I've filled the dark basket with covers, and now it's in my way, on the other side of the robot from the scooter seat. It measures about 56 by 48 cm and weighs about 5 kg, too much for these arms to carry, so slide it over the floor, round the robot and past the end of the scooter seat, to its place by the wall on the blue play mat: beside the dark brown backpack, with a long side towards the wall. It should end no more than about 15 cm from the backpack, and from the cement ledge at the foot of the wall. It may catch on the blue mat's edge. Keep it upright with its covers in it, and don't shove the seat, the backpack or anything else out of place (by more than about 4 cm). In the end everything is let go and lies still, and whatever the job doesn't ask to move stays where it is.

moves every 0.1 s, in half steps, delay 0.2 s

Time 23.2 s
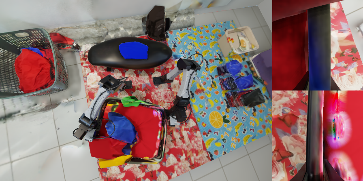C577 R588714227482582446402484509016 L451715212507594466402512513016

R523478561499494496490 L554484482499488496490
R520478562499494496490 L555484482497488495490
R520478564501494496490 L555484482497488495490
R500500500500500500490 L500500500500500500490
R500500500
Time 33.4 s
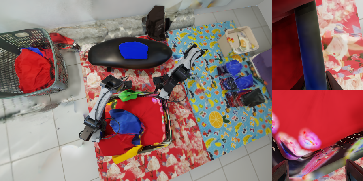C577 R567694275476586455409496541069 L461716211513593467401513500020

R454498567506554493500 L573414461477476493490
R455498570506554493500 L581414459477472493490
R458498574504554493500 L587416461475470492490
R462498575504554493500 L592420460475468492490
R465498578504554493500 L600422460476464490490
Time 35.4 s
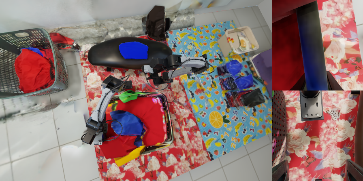C577 R544694316454589492487503599069 L463712207509594466400508496020

R507498506 L632444473480448479490
R505502505 L632444473480448479490
R503502503 L632444473480448479490
L632444473480448479490
L632444473480448479490
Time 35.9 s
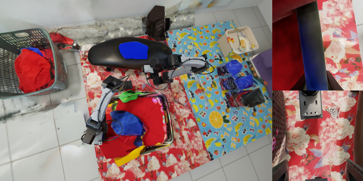C577 R545694316456589493488502599069 L463712207509594466400508496020

L632444473480448479490
L632444473480448479490
R500500500 L500500500500500500490
hold
L509496498
L524482493495492503490
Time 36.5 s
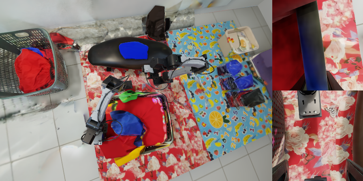C577 R545694316457590494488501599069 L463713207510594467400509497020

L531470489493488504490
L531470489493488504490
R499500522500512500500 L536464488491484504490
R497500547500524500500 L540460487491480502490
R498500571500536500500 L538456486489480502490
R501502584500542500500 L542452485487476501490
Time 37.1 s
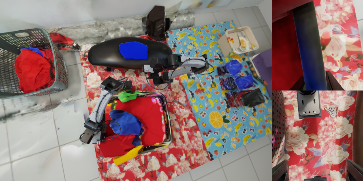C577 R545694318456590495491501600069 L461716208510594468401511499021

R502502564500532500500 L542450485487476501490
R506502563500532500500 L547446484487472501490
R508502570502536500500 L551440483486468499490
R506502561502532500500 L551440483486468499490
R512502564502534500500 L556436480484466498490
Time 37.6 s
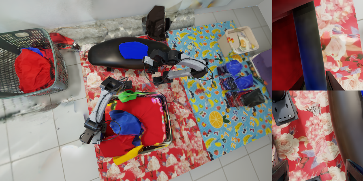C577 R546694332457590506517501599069 L461716208510594468401511499021

R516502572500536500500 L560432479484462498490
R514502565500532500500 L560432481482462496490
R520500564500534500500 L562430480482458496490
R524498565501534502500 L565428478481456494490
R521496558501530502500 L565428478479456493490
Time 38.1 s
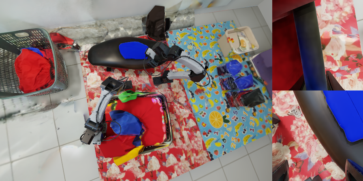C577 R550695346461590517541501591069 L462715208510595469400510499021

R527496562501534502500 L567426477479454493490
R530496565503536503500 L569424475477452493490
R528496558503532503500 L569424475478450491490
R535496560503534503500 L572422474476448490490
R541496563503536503500 L572422472474446490490
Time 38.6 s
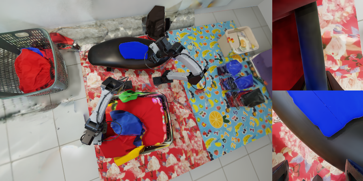C577 R557695358466591526562501578069 L463713208510595470401510497020

R536496558503532503500 L570424471474448490490
R539494554503532503500 L573422470472446487490
R546492558505534503500 L577418469470446487490
R541492553505532503500 L577418469471446485490
R548494550506534501500 L582420466469448485490
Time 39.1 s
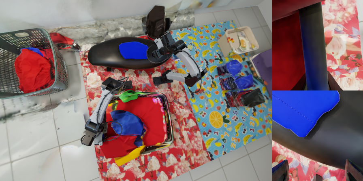C577 R567695367474591532579501561069 L464712208511595471401509492018

R554494552506536501500 L586420465469448485490
R551492547506532501500 L586422465469450485490
R557492546508534502500 L590424466469450485490
R561492545508536502500 L594426466469450483490
R556492540508532502500 L596426467469452483490
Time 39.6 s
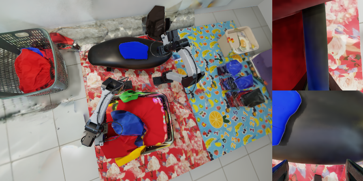C577 R578695374483591537591500542069 L464711208511595472401509490018

R561492537508534502500 L600426468469452483490
R568492536506536501500 L604428467469452483490
R562492533506532501500 L606428467469452483490
R565492529506534501500 L610428468470452481490
R570492525508536500500 L616428468470452481490
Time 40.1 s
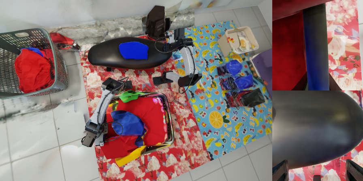C577 R592695379493591540599500516069 L465710207511595472401508489018

R564492523508532500500 L618428470470452481490
R570492518508534500500 L622430469470452479490
R576492516506536499500 L626430472472452479490
R558492516506528499500 L623430475472454477490
R543492516506520499500 L624432478472454477490
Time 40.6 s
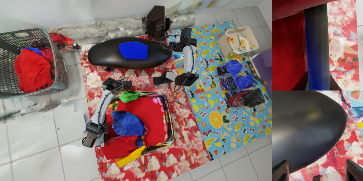C577 R606695380503591541600500492069 L465710206509595471401506487018

R551492510507522497500 L629432477475454476490
R543492510509518498500 L629434477475454476490
R530492513509512498500 L628434478475454476490
R541492510507518497500 L632436479475456476490
R537492511507516497500 L632436481475456474490
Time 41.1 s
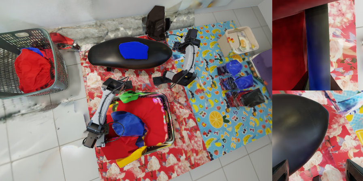C577 R616695379510591540597500476069 L465710206508595470401504486018

R530492511507512497500 L630436481475456474490
R526492512507510497500 L629440483476456472490
R551492504507522497500 L634440482476456472490
R546492505507520497500 L634442482476456472490
R533492508507512497500 L634442482476456472490
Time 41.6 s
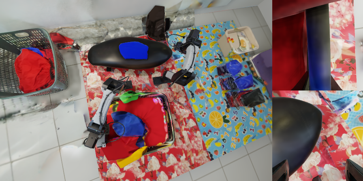C577 R620695378513591539595500468069 L466709205507595470401503486018

R513492515507502497500 L631444483478456470490
R537490507507514497500 L636446482478456470490
R536490506507514497500 L636446482478456470490
R529492509507512497500 L636446482478456470490
R513492513507502497500 L635446484479456468490
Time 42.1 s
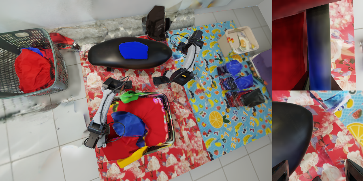C577 R626695376517591537591500458069 L466708205506595469401502485018

R509494514507500497500 L633446484479456468490
R509494516507500497500 L633446484479456468490
R509492516507500497500 L633446484478456470490
R507494514 L633446484478456470490
R504496509 L633446484479456468490
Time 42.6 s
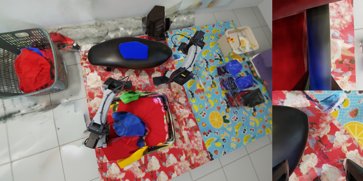C577 R628694376519591537590500456069 L467708205506595469401501485018

R516496500502506499500 L635446484479456468490
R513498497502506500500 L635446484479456468490
R509498496 L635446484479456468490
L635446484479456468490
L635446484479456468490
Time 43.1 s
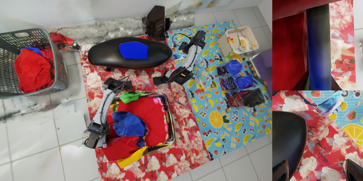C577 R631694377521590539588500453069 L467708205506595469401501485018

L635446484479456468490
L635446484479456468490
L635446484479456468490
L635446484479456468490
L635446484479456468490
L635446484479456468490
L635446484479456468490
L635446484479456468490
L635446484479456468490
R500500500 L500500500500500500490
hold
L511498496
L518496494497494497490
L520492492496492499490
L520490492496490499490
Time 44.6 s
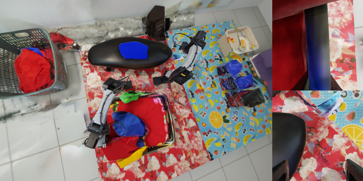C577 R631693377521589539588500453069 L466709205506595470401502487019

L523490491496490499490
L523490491496490499490
R524500487500512500500 L517496490495488495490
R546498478500522498500 L513502489496488491490
R566498464500534498500 L511506488496486489490
R571496459500536498500 L513506487495484487490
R562494465500530498500 L518498486493480488490
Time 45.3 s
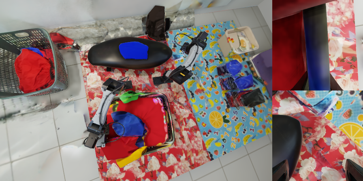C577 R636694375524590537584500446069 L465711206507596472401504489019

R560494461500530498500 L523492483491478488490
R559496456500532498500 L524490483491476486490
R553496457500530498500 L527488482491476486490
R550496452501530496500 L529486482489474485490
R552496446501532496500 L525492481490474481490
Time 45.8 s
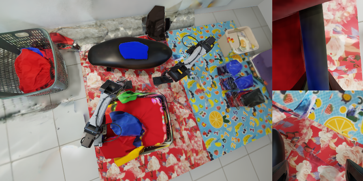C577 R648693366532590531569500428069 L462715206510596474401508492020

R549496450501530496500 L523494481490472481490
R546496445501532496500 L525494481490472481514
R547496441499532496500 L525494481487472485511
R542494444499530496500 L525494481487472485509
R539494437499532496500 L535506490491466484513
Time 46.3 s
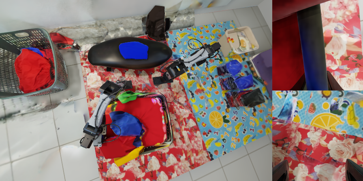C577 R657693355537590523552500414069 L462715206512596475401511493020

R537496431499534496500 L535506490491462484513
R532496433499532496500 L539508493491460484507
R528496431499534496500 L544514512496458483500
R525496426499534496500 L541516528498460483500
R522496433499532496500 L539518534500462482500
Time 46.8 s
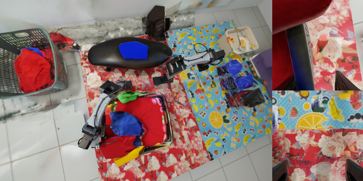C577 R664693340542590512528500404069 L459713203509595471400508497044

R517496428497534495500 L537524554502464484500
R513496425497538495500 L534526574503466486500
R511498433497534495500 L533526578507466489500
R507498428495538497500 L533528580509466490500
R502498422495542497500 L534528576506466491500
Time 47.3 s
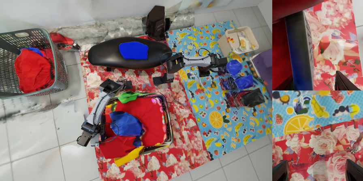C577 R666693325543590503506500400069 L459714206513594467401512494044

R501500433495536497500 L535528572509468490500
R494500429493540496500 L535526562509468490500
R489502422492544498500 L537524552508468492500
R491502434492538498500 L538524550508468492500
R483502430492540498500 L538524548509468490500
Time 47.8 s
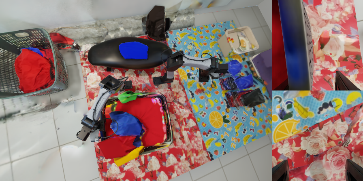C577 R666693313543590492484499401069 L458716211513593467401512493044

R478504427490544498500 L539522546511468490500
R467504412490554500500 L539522546511468490460
R460506408488558499500 L539522546511470490460
R453506411487558501500 L521522544511474498478
R448508416487558501500 L510524543510476502485
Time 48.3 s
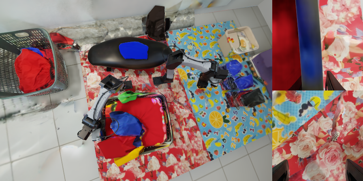C577 R662693299539590479458496409069 L461716212518592466402516490019

R441508419487558501500 L510522543510476500485
R436510423487558501500 L511522542512478501485
R431508426487558501500 L510522543514478501490
R429506432485560501500 L510522543514478501490
R425504435485560503500 L511522542514478501490
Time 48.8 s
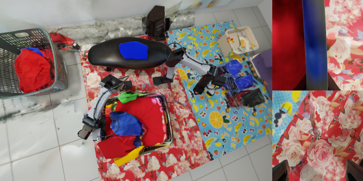C577 R653693283528589463430492429069 L462716212519592465402516489016

R425504442485558503500 L510522543514478501490
R440504457487544503500 L510522543514478501490
R444506466487538503500 L510522543514478501490
R445506471489536504500 L511522542514478501490
R443506472489536504500 L511522542514478501490
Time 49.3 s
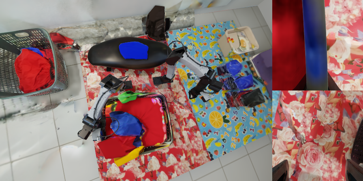C577 R642693273514587452412489454069 L462716212519592465402516489016

R450504476489532504500 L510522543514478501490
R455504481489526504500 L510522543514478501490
R460504485489524504500 L510522543514478501490
R462504487491522504500 L511522542514478501490
R464504488491520504500 L510522543514478501490
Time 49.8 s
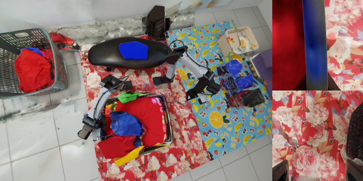C577 R636693268506585448406488469069 L462716212519592465402516489016

R464506488491520504500 L510522543514478501490
R464506488491520504500 L511522542514478501490
R471506491491518504500 L511522542514478501490
R477504493491514504500 L511522542514478501490
R481504495493510503500 L511522542514478501490
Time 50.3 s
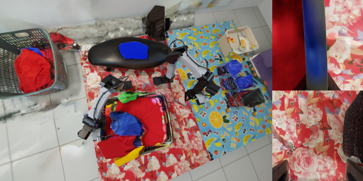C577 R632693267501585447404487477069 L462716212519592465402516489016

R482504496493510503500 L510522543514478501490
R482504498493508503500 L510522543514478501490
R484504498493508503500 L511522542514478501490
R486504497493506503500 L510522543514478501490
R493500496496504501500 L510522543514478501490
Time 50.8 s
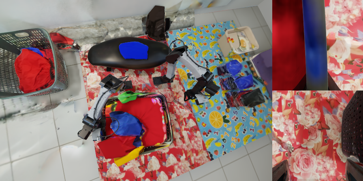C577 R631693266499584446403486480069 L462716212519592465402516489016

R497500497 L511522542514478501490
L511522542514478501490
L511522542514478501490
L511522542514478501490
L510522543514478501490
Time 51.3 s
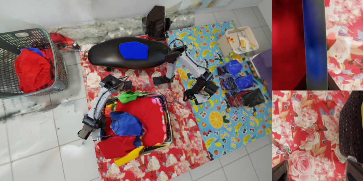C577 R629693266498583444403485482069 L462716212519592465402516489016

L511522542514478501490
R500500500 L500500500500500500490
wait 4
L504494499498496500490
L509488496496494499490
L514482493496492499490
L519476490494488499490
L522470487492486498490
L526464484490484498490
L531458481488482499490
L536452478486480499490
L539446474486476499490
L544440471484474498490
L548434468482472498490
L551428467478470497490
L554422463476468497490
L556416462474466496490
L565416460474464496490
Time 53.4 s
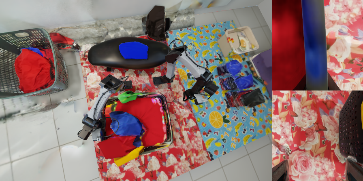C577 R629693266497583444403485483069 L462716212519592466402516489016

L572414457472464496490
L580414457470464497490
L587414454470464495490
L595416454468462495490
L604416452468462495490
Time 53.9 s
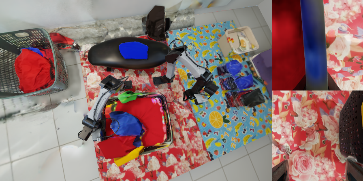C577 R629693266498583444403485482069 L462716212518593468402516490016

L610416452467462492490
L610416452465460490490
L610416452464458488490
L610416452464456488490
L610416452464456486490
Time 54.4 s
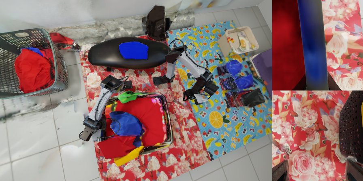C577 R629693266498583444403485482069 L461716212514594470401512493017

L610416452464456486490
L610416452464456486490
L610416452464456486490
L610416452464456486490
L610416452464456486490
L610416452464456486490
L610416452464456486490
L610416452464456486490
L610416452464456486490
L500500500500500500490
hold
L509496496
L514496493
L520488492497494497490
L522480493497492497490
L527472492497490497490
L530464493495488497490
L535458492495486495490
L539450491495484495490
L541442491493484494490
L543434492493482494490
L547428490491478494490
L550420487489476493490
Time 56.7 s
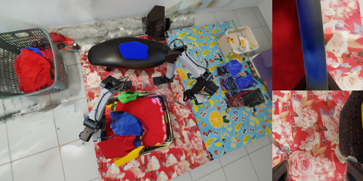C577 R629693266498583444403485482069 L461716212514595471401512494017

L555412484485474492490
L557406483481472492490
L560400481479470491490
L562396480478468491490
L565392476476466490490
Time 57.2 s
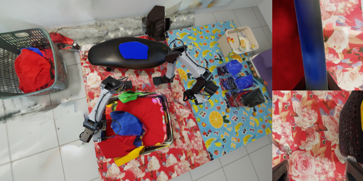C577 R629693266498583444403485482069 L462715214513596475401513495017

L566388472473464492490
L569384469469464491490
L570380465467462490490
L568380462464462488490
L569382461462462487490
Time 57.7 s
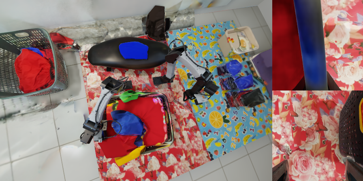C577 R629693266498583444403485482069 L464712215513597481401512495016

L567386460460464485490
L565388458459466484490
L564390455459466484490
L564390453457466484490
L564390453457466484490
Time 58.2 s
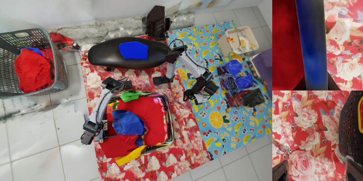C577 R629693266498583444403485482069 L464710216513598484401512493016

L564390453457466484490
L562394455457468484490
L556402455457472482490
L550408460459472482490
L548412460459474480490
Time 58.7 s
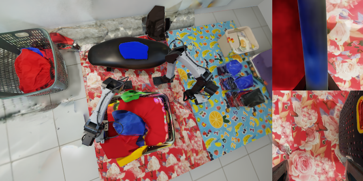C577 R629693266498583444403485482069 L466708216512598484401511491016

L548414462459474480490
L545416463459474480490
L545416463459474480490
L545416463459474480490
L547416464459474480490
L547416464459474480490
L545416463459474480490
L545416463459474480490
L547416464459474480490
L548416462459474480490
L500500500500500500490
hold
L496506499
L497514497
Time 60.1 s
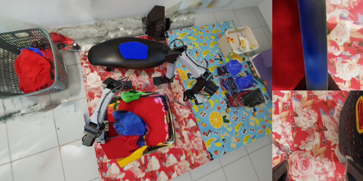C577 R629693266498583444403485482069 L467708215512598484401510491016

L495522497497496497490
L491528496495496495490
L495524495495494495490
L500518492495494497490
L503512488495492497490
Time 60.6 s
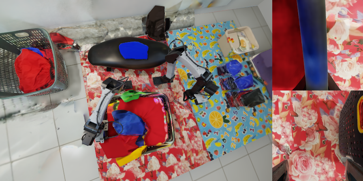C577 R629693266498583444403485482069 L465709216512598485401510492016

L503510488494494499490
L503510488494494499490
L510512482493490494490
L516514477494488492490
L523512472494486490490
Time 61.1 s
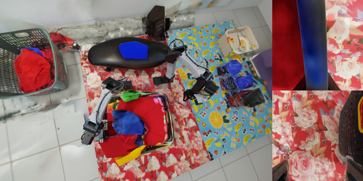C577 R629693266498583444403485482069 L464710217512598485401511493016

L528514468493484488490
L535516463493480488490
L544516461493478486490
L552514461493476486490
L560514461491474484490
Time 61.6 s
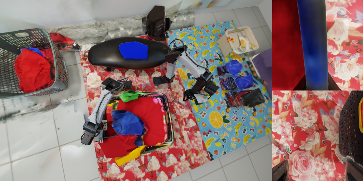C577 R629693266498583444403485482069 L463712216511598484401510492016

L569512459491472484490
L577512458491470484490
L584514456491466484490
L592516456492464482490
L598518457494462480490
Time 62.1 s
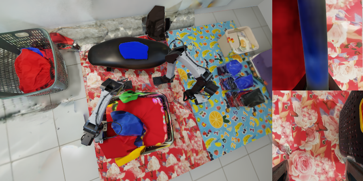C577 R629693266498583444403485482069 L463713214510598483401509491017

L603522462495460478490
L609524466497460479490
L614526471497458477490
L621530475500456475490
L624532478500454473490
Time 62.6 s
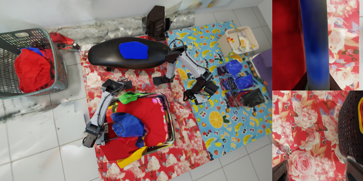C577 R629693266498583444403485482069 L465713210508597479401505487018

L626534478502452474490
L629536477502452474490
L629536475502452474490
L630534473502452474490
L630532473502450474490
